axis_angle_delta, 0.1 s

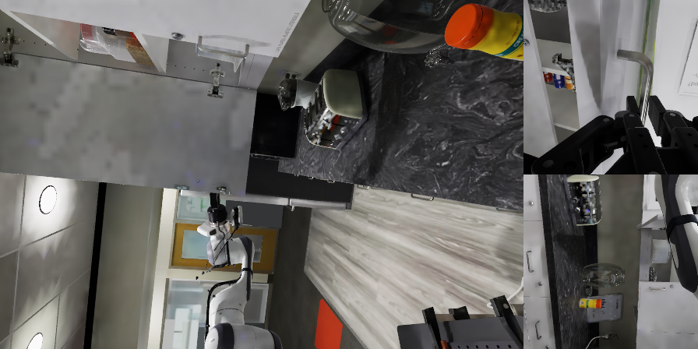R 679 341 584, 58 -79 22, 81 59 -1, 17. Camera 133 -606 569, 53 83 -15, 1 -19 -98

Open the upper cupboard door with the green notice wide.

position: -0.5 0.9 -0.1; rotation: 0.74 0.09 0.66 0.7; gripper: 2.1
